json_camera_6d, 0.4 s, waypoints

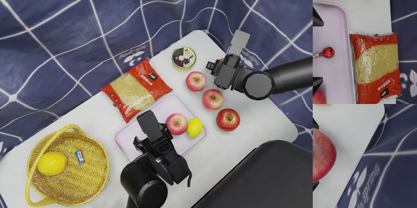R 249 -129 848, 19 -17 97, 92 38 -11, 77. L -25 98 747, -30 -23 92, 86 -49 16, 79. Camera 832, 0 -31 -95
{"right": {"position": [0.249, -0.129, 0.848], "rotation": [0.348, -0.910, -0.227, 0.918, 0.380, -0.114], "gripper": 0.077}, "left": {"position": [-0.025, 0.098, 0.747], "rotation": [-0.412, -0.843, -0.346, 0.859, -0.486, 0.161], "gripper": 0.079}}

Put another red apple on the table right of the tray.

{"right": {"position": [0.253, -0.125, 0.875], "rotation": [0.345, -0.912, -0.223, 0.918, 0.377, -0.120], "gripper": 0.060}, "left": {"position": [-0.025, 0.098, 0.747], "rotation": [-0.413, -0.843, -0.345, 0.859, -0.486, 0.159], "gripper": 0.080}}
